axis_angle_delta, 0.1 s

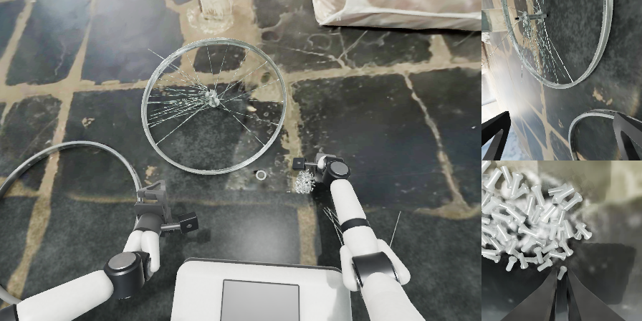R 512 -206 12, 0 1 -100, 99 -12 0, 8. L 350 264 283, 78 4 -62, -62 0 -78, 89. Camera 220 6 941, 34 8 -94, 6 -100 -7

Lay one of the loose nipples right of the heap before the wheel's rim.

right position: 0.0 -0.2 0.1; rotation: -0.42 0.79 -0.45 0.1; gripper: 0.5
